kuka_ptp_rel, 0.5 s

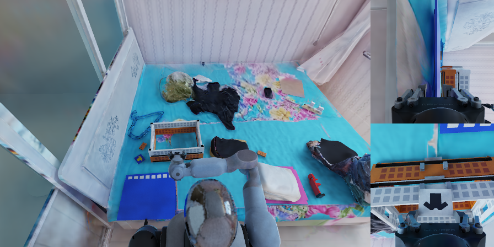R joints 23 82 -64 100 -62 -6 -87, 555 110 211, 79 4 -61, -1 100 5, 70. L joints 123 -64 -20 -102 -120 -17 54, 185 305 6, 99 10 -10, 10 0 99, 33. Camera -120 66 1236, 67 -1 -74, -2 -100 0

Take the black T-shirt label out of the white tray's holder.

R: PTP_REL {A1 3.09, A2 -8.12, A3 6.73, A4 2.49, A5 21.45, A6 -14.00, A7 0.20}
R: GRIP(55.3)
L: GRIP(32.2)
